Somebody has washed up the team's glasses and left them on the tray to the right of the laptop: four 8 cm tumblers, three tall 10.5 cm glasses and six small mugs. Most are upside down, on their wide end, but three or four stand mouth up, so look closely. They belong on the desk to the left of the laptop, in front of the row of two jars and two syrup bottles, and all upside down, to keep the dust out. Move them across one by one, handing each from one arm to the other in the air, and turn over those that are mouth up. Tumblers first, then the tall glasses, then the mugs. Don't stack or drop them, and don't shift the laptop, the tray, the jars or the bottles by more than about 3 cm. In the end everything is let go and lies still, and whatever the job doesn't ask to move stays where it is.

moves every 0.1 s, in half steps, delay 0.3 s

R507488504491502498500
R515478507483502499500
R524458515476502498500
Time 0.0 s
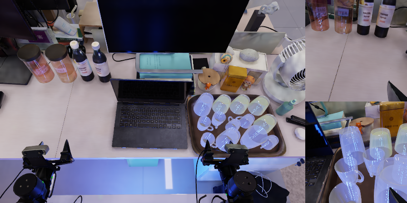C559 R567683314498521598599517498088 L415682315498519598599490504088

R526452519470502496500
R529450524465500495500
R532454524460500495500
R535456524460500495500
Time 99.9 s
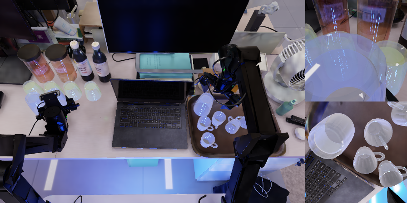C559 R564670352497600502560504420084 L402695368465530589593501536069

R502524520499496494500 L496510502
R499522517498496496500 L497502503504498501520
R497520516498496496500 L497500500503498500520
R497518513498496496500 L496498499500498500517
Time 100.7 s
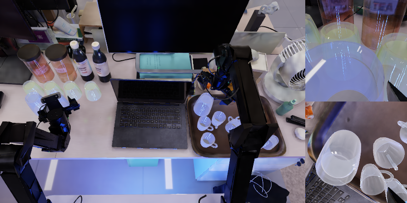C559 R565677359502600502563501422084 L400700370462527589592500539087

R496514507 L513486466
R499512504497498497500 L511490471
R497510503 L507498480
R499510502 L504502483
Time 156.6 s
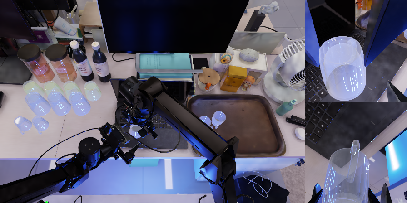C559 R488675323481598498563511423043 L487681322572531562563509423087

L508500509501500498460
L502500504501498498460
L499498502501498498460
L499500502501500498460
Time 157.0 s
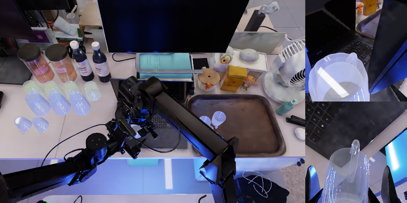C559 R488675323481598498563511423043 L492681326573528563563508423080

L500500500498500499460
L501500498498500499460
L501500498500500500460
R500498500500500500532
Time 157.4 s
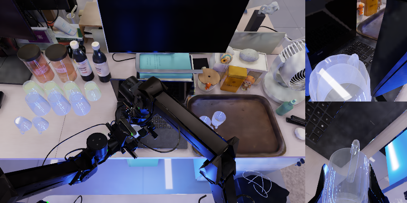C559 R488675323481598498563511423043 L492681327572528563564508423050

R500498500500500500532
R500498500500500500526
R501500498498500499507
R504488498 L488496493
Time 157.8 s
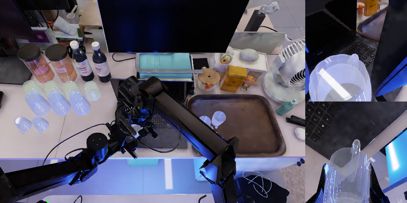C559 R488674324480598499563512423057 L492681327572528563564508423050

R508476496 L480492483
R517470498 L465490479
R524468499 L455490479501496498490
R540476502498496496500 L442496488498490499490
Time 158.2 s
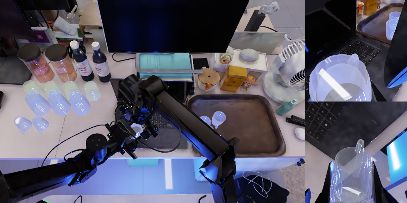C559 R488672324480598500563513423073 L491681325572528563564508423050

R553484505497492495500 L434500498498486499490
R563492508499490494500 L430508509498482499490
R566496508499488494500 L430512512498480499490
R565502510501488496500 L432512519500480497490
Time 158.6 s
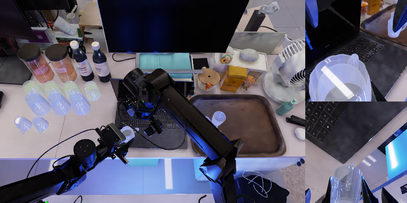C559 R493666325481598499563512423073 L482680322570528566567507426050

R565508510499488494500 L434510523500478497490
R564510511500488497500 L434510523500478497490
R562510513501488496500 L435506524501478496490
R561512514503488497500 L433508527501478496490
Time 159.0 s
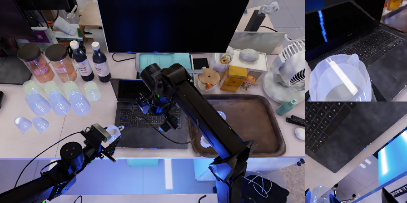C559 R505666327483599498566509426073 L468683325560529575577506436050

R561514514503488497500 L434506526503478497490
R561514514503486497500 L434508526501478498490
R561516514501486496500 L435508524500478497490
R562516513501486496500 L435510524500478497490
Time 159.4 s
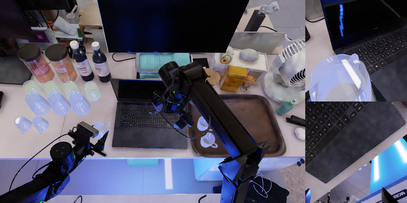C559 R518668330486599497570508429073 L455685329548529583586504449050

R564518514502488494500 L435510524500478497490
R561518514504488495500 L434510526501478498490
R561518514503486497500 L434508526501478498490
R560520516501486496500 L435508524503478497490
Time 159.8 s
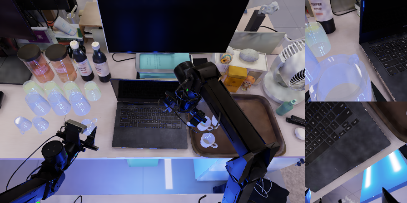C559 R530671332488599496574507433073 L442688334535530589593503463050

R560522516501486496500 L434508523503478497490
R560524516501486496500 L433506525501478498490
R558526517501486496500 L434508526501478498490
R560526519501486493500 L434510526501480498490
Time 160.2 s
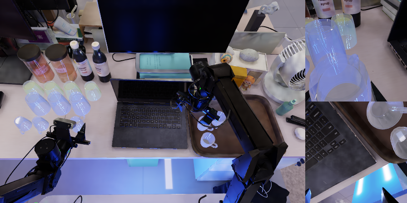C559 R542675335490599497578506438073 L429692338520531593598502478050

R558530517499486494500 L434512523501478498490
R557530516499484494500 L437516523504480498490
R558530517499484494500 L438522524504480498490
R553528518499486494500 L449528520503484500490
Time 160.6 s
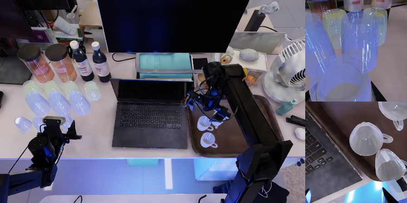C559 R553679339493600497582504443073 L416695343507533594600500493050

R550528515499488494500 L462532515504486501490
R542526512500488497500 L480532509504492501490
R536522509500490497500 L491526505507496501490
R529518509500490497500 L495514503507500501490
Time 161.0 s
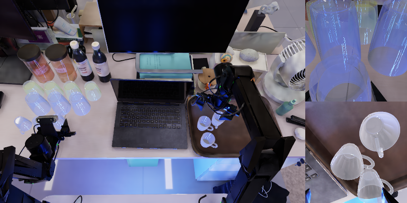C559 R564683342496600497586502448073 L406702346496534594600499504050

R525518508500492497500 L495508503
R522516505498492499500 L497500503504500501519
R520514504497494497500 L500498500502500501519
R516512503497494497500 L500496500502500501515
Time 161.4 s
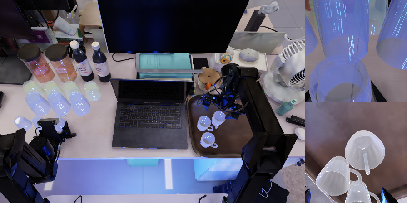C559 R571687344498600498588501452073 L404708347494533594600499507050

R515510504
R513508506 L502494486
R513508506500496500500 L502484473
R510508503 L501478467
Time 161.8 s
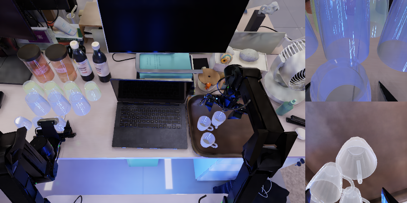C559 R574689345499600497589500455073 L404708347494531595600499507067

R509508502 L501482467
R506508502498496499500 L502488470
R503508500 L502496478
R503506500 L501500483
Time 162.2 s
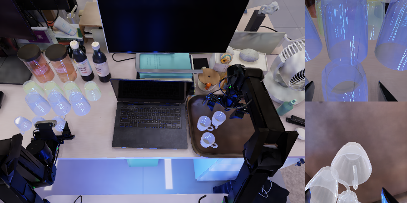C559 R576689346499600498590500456073 L404704343493530595600499507067

R504504501 L501500483
R504506501 L501498483
R504506501 L501500483
R504504501 L501500483
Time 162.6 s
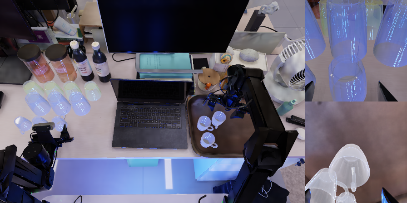C559 R577690346500600498590499456073 L404701339493530595600499507067

R504504501 L502500486
R504504501500496500500 L502502488
R502504501 L501506493
R500504500 L501508496
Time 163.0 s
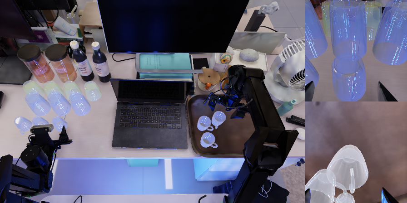C559 R578690346500600498590499456073 L405699337493530595600499507067

R500504497 L500506497
R500504497 L500506497
L500506497
L501504498
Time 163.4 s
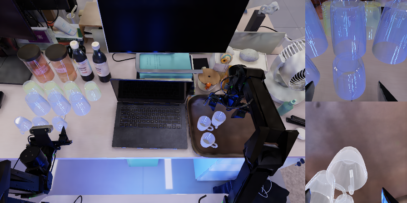C559 R578690346500600498590500457073 L405699336493530595600499507067

L501504498
hold
hold
hold
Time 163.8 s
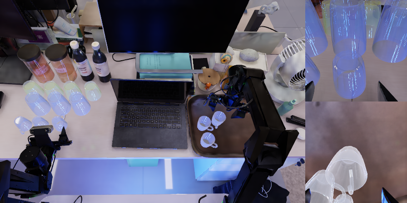C559 R578691346500600498591500458073 L405699336494531595600499507067

R499518502 L510498498499504494500
R499536504 L519498495497506487500
R498544506 L532496493495510481500
R499542504 L538498492495510478500
R499530504 L545498490493512474521
R501522506 L545496490490514471521
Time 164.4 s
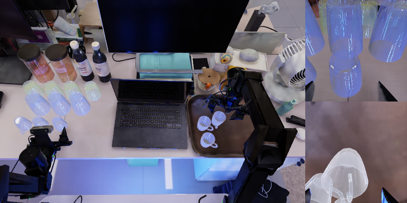C559 R578695346499600497591499458073 L406698335497532595600496505067

R499510504501502498460 L547494490489514470511
R500504503501502498460 L550496493489514470500
R502500501500500500460 L549494494489514470500
R502500501500500500460 L546490494490514471500
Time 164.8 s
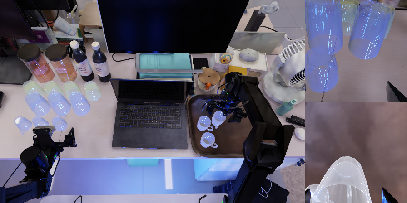C559 R578701346500600497591499458066 L414697333510534593598481497087

R500488500500500500460 L548488493490516471500
R500478500500502500460 L549486494489516470500
R500458500 L549484494489516470500
R497446500503502503490 L548484493489514470500
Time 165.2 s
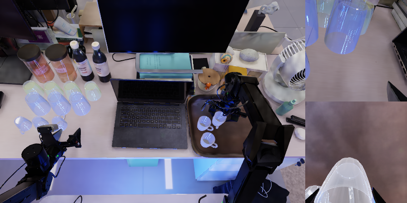C559 R578701346500600497591499458052 L423695332525537590593464490087

R493432499508502506490 L548484493487514471500
R487424497514504512490 L548480493487514471500
R473426495519506518490 L548478493487514471500
R462434492522506524490 L548480493487516471500
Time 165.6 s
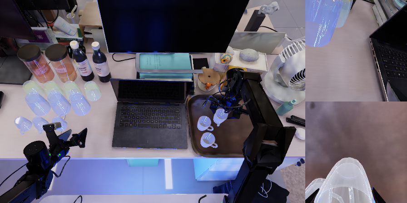C559 R578695347499600498591500458052 L432693331540537584583447484087

R443450487523506529490 L548478493487516471500
R431460487523508532490 L548476493486516473500
R426468488524508533490 L546476491486516473500
R421472492526506535490 L546478489486514473500
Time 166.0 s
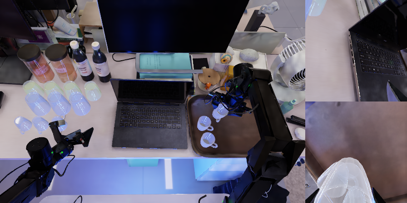C559 R573683345489599509589514456052 L441689329554535577571433481087

R420476490526506535490 L547476490486514473500
R420476490526506532490 L546470491486516473500
R420476490524506533490 L545468493489516473500
R421476492526506535490 L546470491488516474500
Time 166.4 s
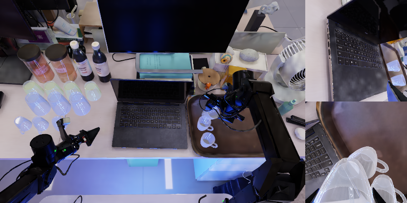C559 R561679341472593523582536455052 L450686327566532568558420481087

R421474492526506535490 L546468491488516474500
R421472492527504536490 L546466491486516473500
R420470493526504537490 L545466490486516473500
R420470490526504537490 L543464492488516474500
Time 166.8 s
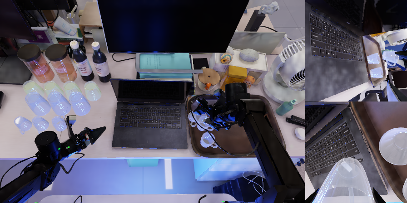C559 R547678337458583536572555457052 L458682325577526559542411484087

R420468490526504537490 L539466491488516477500
R421464489526502537490 L536468491489514478500
R422462490528502539490 L532472493490512481500
R422462487528502539490 L528474495491510482500
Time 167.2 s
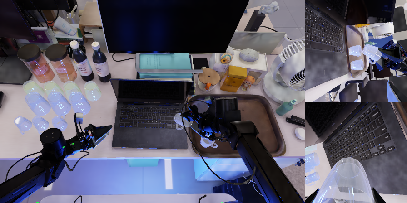C559 R534676333444568547558573464052 L466677324586518549527404489087

R426460488528504539490 L525476495492510485500
R429456488528504539490 L522478495493508486500
R436456489526504537490 L518480497496508489500
R442456488525504536490 L515482497495506491500
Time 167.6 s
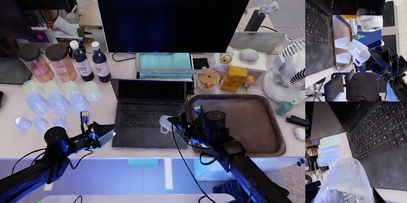C559 R519675328433549555541587472052 L472673322590512541515401494087

R452458492523504532490 L515482497496506492500
R460460492521502528490 L513484497496506492500
R468462494518502523490 L511486499498504493500
R471464494516502521490 L511486499498504493500
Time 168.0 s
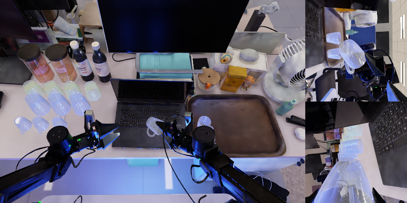C559 R508673324426530561524595482052 L475671321593508537509400497087

R475466495514502517490 L511486499498504493500
R481468495513502516490 L510486501498504493500
R484470497513502516490 L510486498497504495500
R485474496511502515490 L510486498497504495500
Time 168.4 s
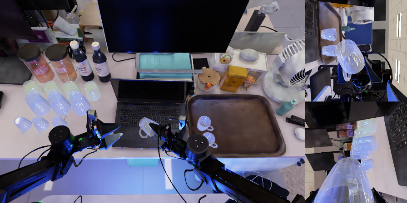C559 R502671322425518563514598488052 L477670321594505534506400500087

R485472496511500515490 L510488498497504495500
R485470496511500515490 L510488498498504493500
R485472496510500513490 L507490501
R487472494510500513490 L504490501
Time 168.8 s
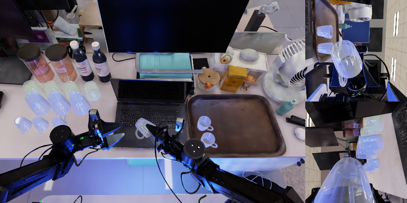C559 R499670321424512564508599492052 L479668320595503532503400502087

R493474496509502510490 L502492501
R497476500508502509490 L502494501
R499478502508500506490 L502494501
R499480502506500505490 L502494501
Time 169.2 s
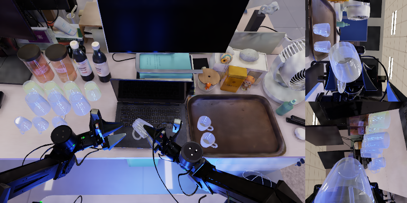C559 R496669320424507565504600494052 L480668320595502531501400503087

R500480500506500505490 L500496500
R500480500506500505490
R499482502506500505490
R500486500
